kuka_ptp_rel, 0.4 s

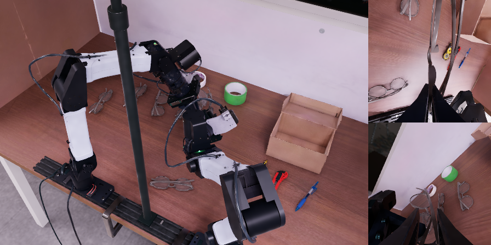R joints 49 67 30 24 38 61, 303 -45 237, 96 20 -19, -3 -62 -79, 24. L joints -30 94 85 -56 19 -54, 310 10 215, 18 -48 -86, 30 -80 51, 4. Camera -430 -374 1021, 60 35 -72, 50 -87 0

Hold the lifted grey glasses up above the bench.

R: PTP_REL {A1 -4.18, A2 -6.81, A3 -3.64, A4 0.47, A5 -10.18, A6 2.64}
L: PTP_REL {A1 5.07, A2 -1.54, A3 2.74, A4 -0.78, A5 5.36, A6 8.13}
L: GRIP(0.0)
